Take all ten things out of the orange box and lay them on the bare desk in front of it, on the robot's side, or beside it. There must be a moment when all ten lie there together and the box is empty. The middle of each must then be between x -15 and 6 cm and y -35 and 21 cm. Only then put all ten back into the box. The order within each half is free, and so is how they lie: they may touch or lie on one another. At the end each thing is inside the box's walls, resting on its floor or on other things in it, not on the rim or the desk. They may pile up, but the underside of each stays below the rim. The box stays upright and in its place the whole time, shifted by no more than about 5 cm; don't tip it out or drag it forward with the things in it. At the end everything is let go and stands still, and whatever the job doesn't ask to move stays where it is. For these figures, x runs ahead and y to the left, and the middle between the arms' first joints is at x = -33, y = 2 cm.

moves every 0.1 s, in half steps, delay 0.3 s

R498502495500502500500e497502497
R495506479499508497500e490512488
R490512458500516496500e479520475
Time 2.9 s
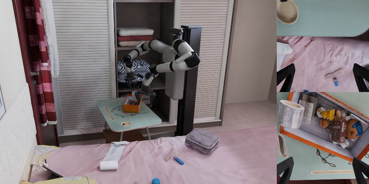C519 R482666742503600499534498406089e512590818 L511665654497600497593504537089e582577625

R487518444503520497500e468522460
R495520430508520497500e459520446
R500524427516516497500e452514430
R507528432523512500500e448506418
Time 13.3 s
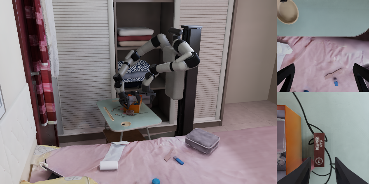C519 R479687695539592495489499401036e491597771 L511665654497600497593504537089e582577625

R492456548504502512518
R484484520502504505500
R491498501
hold
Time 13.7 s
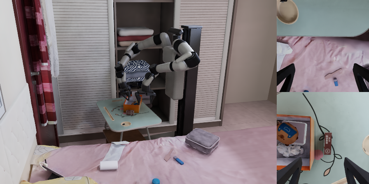C519 R479671703532595496491499400066e491586778 L511665654497600497593504537089e582577625

hold
hold
R496504516502500505500e503492508
R486518561505498515500e513474528
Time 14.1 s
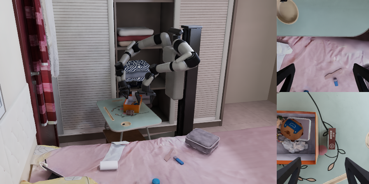C519 R478671703532595496490500400066e493583781 L511665654497600497593504537089e582577625

R477530622511496528500e527452557
R468528674513498535500e546432582
R480514694510498536500e565420593
R504502692505496532500e582420593
R529490667497496525500e593428587
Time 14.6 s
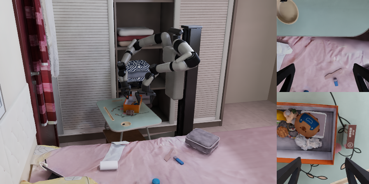C519 R478676719522598501494503400066e496578787 L511665654497600497593504537089e582577625

R545484628491498518500e594442574
R545482583489500513500e582460555
R527486542493500508500e554476533
R501490513497500507500e523490513
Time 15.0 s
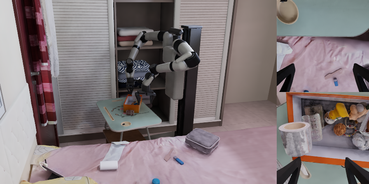C519 R485679758504600503497503400066e512564805 L511665654497600497593504537089e582577625

R493492497
R493494497
R494496500
R494496500
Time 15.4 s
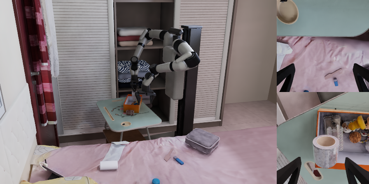C519 R489678763501600500497500400066e520560810 L511665654497600497593504537089e582577625

R494498500
hold
hold
hold
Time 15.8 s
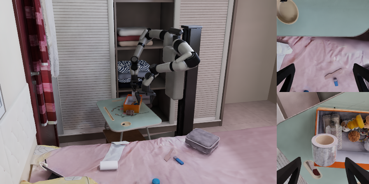C519 R489677763500600500497500400066e520560810 L511665654497600497593504537089e582577625

hold
R500510500
R501522498
R502532501
R504536501
R503526503
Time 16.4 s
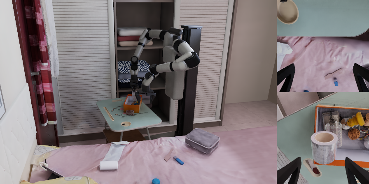C519 R488678763498600499497499400066e520561810 L511665654497600497593504537089e582577625

R504526501
R502530501
R502524501e489522502
R502516501e494516504
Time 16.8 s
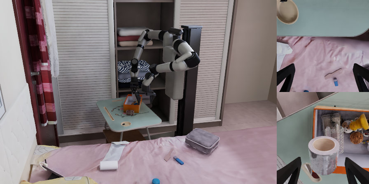C519 R488683763499600499497499400066e517563809 L511665654497600497593504537089e582577625

R500512504
R504508506501502496486
R505506504501502498486
R502502505503500499487
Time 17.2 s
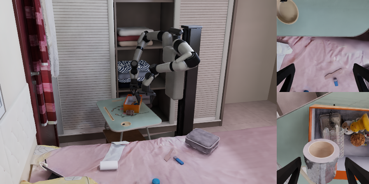C519 R488686762499600498497498400066e515566809 L511665654497600497593504537089e582577625

R503500503501500498495
R502498505501500498491
R504498506501500498494
R502500505501500498460
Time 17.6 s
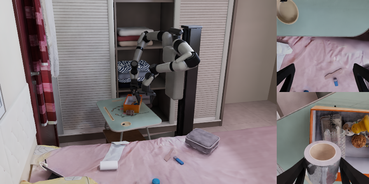C519 R488687763499600499497499400048e515566809 L511665654497600497593504537089e582577625

R502500505501500498460
R503500503501500498460
hold
hold
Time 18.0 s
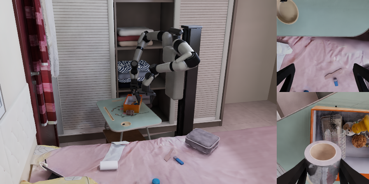C519 R488687763499600499497499400044e515566809 L511665654497600497593504537089e582577625

R501488503
R502474501
R498454512502504501490
R498442523
R491442552502510501490
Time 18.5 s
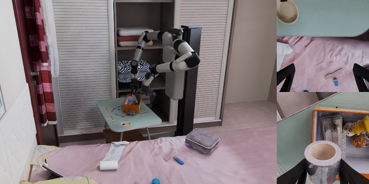C519 R488685764500600499498499400044e517565810 L511665654497600497593504537089e582577625

R487444574502514501490
R493468553502510501490
R492490521
hold
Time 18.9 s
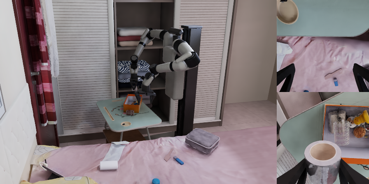C519 R488673772500600499493499400044e526559814 L511665654497600497593504537089e582577625

hold
hold
R499516504e489506496
R492556521501504498490e463522490
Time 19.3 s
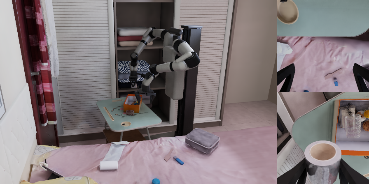C519 R487672775499600500490500400045e529558815 L511665654497600497593504537089e582577625

R490604539501506498490e437544480
R497630548e426562476
R510622536e435566475
R516584521499496497490e457550484
R509538505e482522491
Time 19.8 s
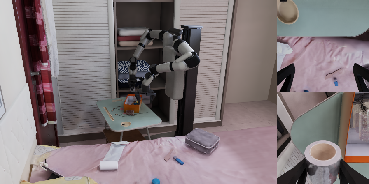C519 R484685780499600500487500401045e522563813 L511665654497600497593504537089e582577625

R501508498
R494500500
R494500500
R494500500
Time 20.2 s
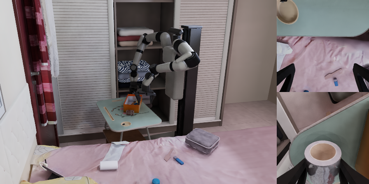C519 R487699784501600500489500401045e514571810 L511665654497600497593504537089e582577625

R494500500
R496500500
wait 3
R498508499
R500516500
R503518499
R507514498
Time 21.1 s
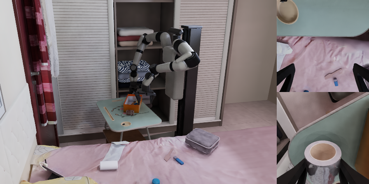C519 R486699784500600500489500401045e514571810 L511665654497600497593504537089e582577625

R503508499500500500517
R498502499500500500517
R501484498500500500515
R503466499
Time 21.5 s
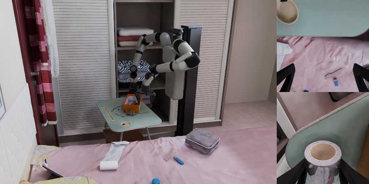C519 R486702784500600500489500401045e513572810 L511665654497600497593504537089e582577625

R505430493
R506408496e561448530
R509410459504488500488e550456521
R515422427506476500488
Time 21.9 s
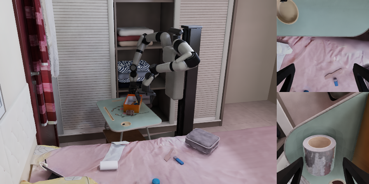C519 R485697783499600499490499401060e515570810 L511665654497600497593504537089e582577625

R516456442503482499493
R503484480
R502500505
R506502507
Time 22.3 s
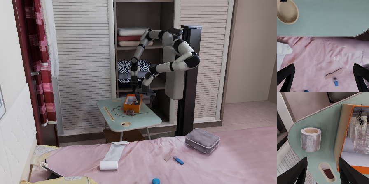C519 R488680772499600501501501400047e523562813 L511665654497600497593504537089e582577625

R507500505
R507502505
R506502502
R504500501
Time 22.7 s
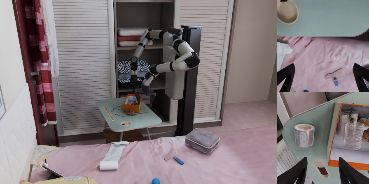C519 R487680772498600502501502400047e523562813 L511665654497600497593504537089e582577625

hold
hold
hold
R505512470502496501500e480510490
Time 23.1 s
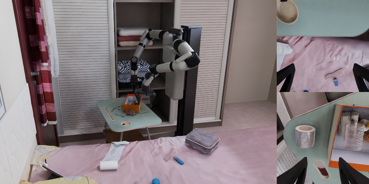C519 R488680773499600502501502400047e522562813 L511665654497600497593504537089e582577625

R517532410504490500500e443532470
R528536380501486498500e431542461
R525518417497488497500e458526476
R508506479
R495502502
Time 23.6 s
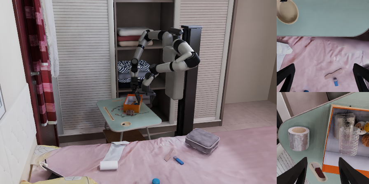C519 R489684764498600505503505400047e518564811 L511665654497600497593504537089e582577625

R496502499
hold
hold
hold
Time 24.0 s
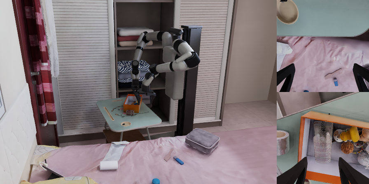C519 R492685757500600504508504400047e513567808 L511665654497600497593504537089e582577625

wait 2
R499512502
R500524504
R502518501
R502518494
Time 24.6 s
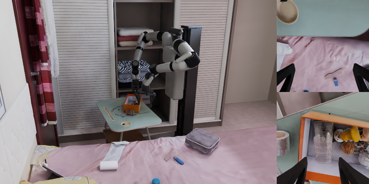C519 R491685758499600505507505400047e513567808 L511665654497600497593504537089e582577625

R500524494
R502520494
R502520494
R500524496
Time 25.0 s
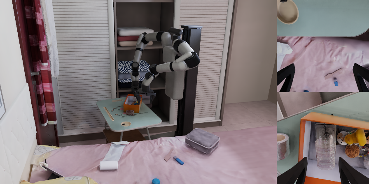C519 R491690759499600505505505400047e511570807 L511665654497600497593504537089e582577625

R500520496
R501512492
R500510494
R500506496497498501460
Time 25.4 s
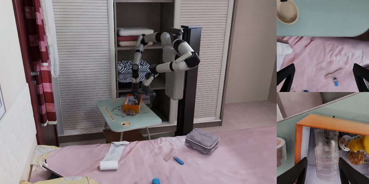C519 R492694759500600506506506400047e509573806 L511665654497600497593504537089e582577625

R498502493497498501460
R498500493497498501468
R500500494497498501469
R498500493497498501469
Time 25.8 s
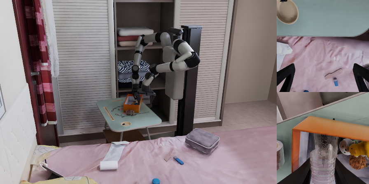C519 R492696759500600505506505400032e509574806 L511665654497600497593504537089e582577625

R498498493497498501469
R500486494
R501472496
R498446499
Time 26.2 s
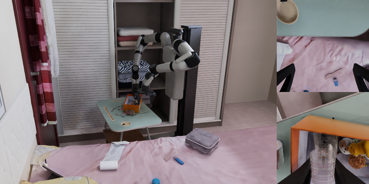C519 R491696759499600505506505400032e509573806 L511665654497600497593504537089e582577625

R495430507
R478426530502504501490
R461428552502506501490
R447434567502510501490
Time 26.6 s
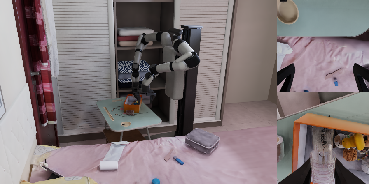C519 R491687758499600504508504400032e513569808 L511665654497600497593504537089e582577625

R438436568501512503490
R465462540499508502490
R489484513
R503496497
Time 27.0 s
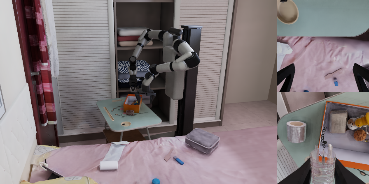C519 R483675769500600505503505400032e520562811 L511665654497600497593504537089e582577625

R505498498
R505498498
R505496498
R503498497
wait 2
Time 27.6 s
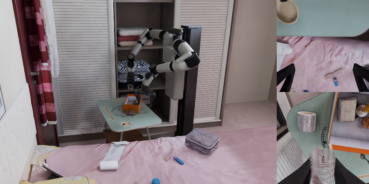C519 R481673771499600505501505400032e523560812 L511665654497600497593504537089e582577625

hold
R493508508e494504498
R470532527e479518494
R449560556e461536490
R448578570503502499490e455548489
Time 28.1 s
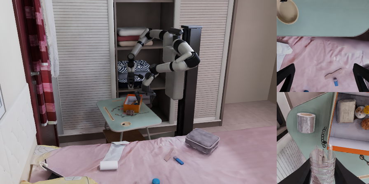C519 R481673771499600504501504400032e521561812 L511665654497600497593504537089e582577625

R467576564e460550491
R484556543503502497490e475536493
R497528518e489518496
R497508501
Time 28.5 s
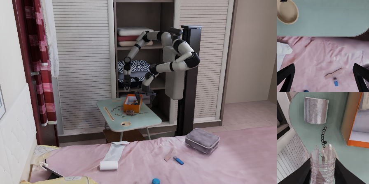C519 R470685783499600504499504400032e516567811 L511665654497600497593504537089e582577625

R494500498
hold
hold
R497512501
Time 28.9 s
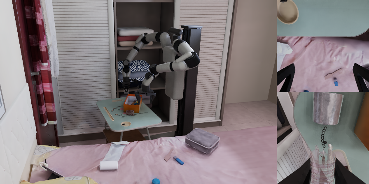C519 R470688785500600505498505400032e513570810 L511665654497600497593504537089e582577625

R498524499
R500532500
R499532502
R497520503
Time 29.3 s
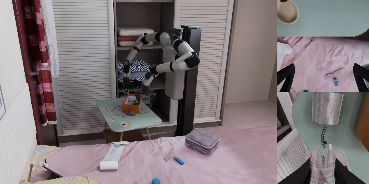C519 R470690785500600505499505400032e512571810 L511665654497600497593504537089e582577625

R497518501
R495524502
R497520501
R499522502
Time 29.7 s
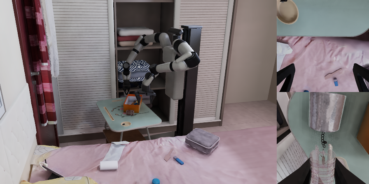C519 R470695785500600505499505400032e510575809 L511665654497600497593504537089e582577625

R497524503
R499520504
R502512501
R496508500
